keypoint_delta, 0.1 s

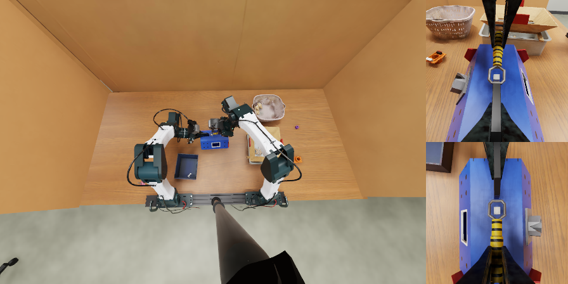R 37 742 331, -42 91 0, -4 -2 100, 11. L -52 765 327, 94 34 5, 6 -2 -100, 6. Camera 896, 0 94 35, 100 0 0

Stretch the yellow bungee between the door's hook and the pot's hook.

R501502500499500512500500489 L500500500500500506500500494
